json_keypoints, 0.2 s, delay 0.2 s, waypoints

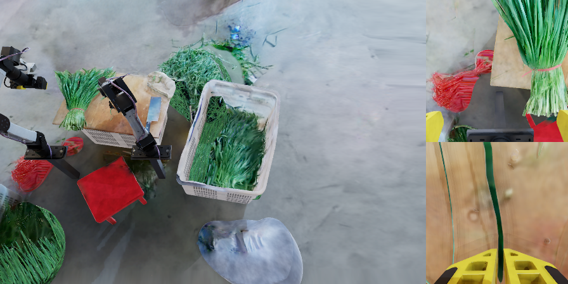R 273 -96 24, 18 -3 -98, -12 -99 1, 4. L 243 277 252, 24 0 -97, -1 -100 0, 93. Camera -618 -603 1333, 46 0 -89, -1 -100 0
{"right": {"points": [251.3, -92.4, 141.7, 274.2, -84.1, 23.6, 271.3, -108.3, 23.9]}, "left": {"points": [214.5, 276.9, 368.8, 242.5, 220.3, 252.1, 244.0, 333.7, 252.5]}}

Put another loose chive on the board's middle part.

{"right": {"points": [253.7, -85.6, 140.0, 281.6, -79.3, 23.0, 278.7, -100.3, 23.1]}, "left": {"points": [214.4, 276.7, 368.9, 242.5, 220.1, 252.0, 243.3, 334.5, 252.7]}}
